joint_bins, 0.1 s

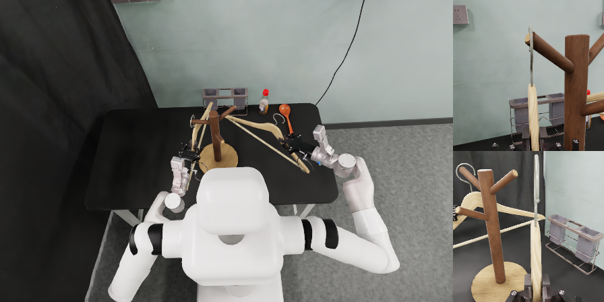R joints -18 55 16 -114 52 12 44, 416 -219 288, 59 80 -12, 81 -59 0, 12. L joints 24 30 15 -130 -15 0 15, 421 146 267, 96 -26 12, -26 -97 0, 12. Camera -170 4 1216, 50 1 -87, -3 -100 -2

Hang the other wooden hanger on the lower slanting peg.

116 126 139 132 127 120 145 0 141 136 112 125 117 117 120 0
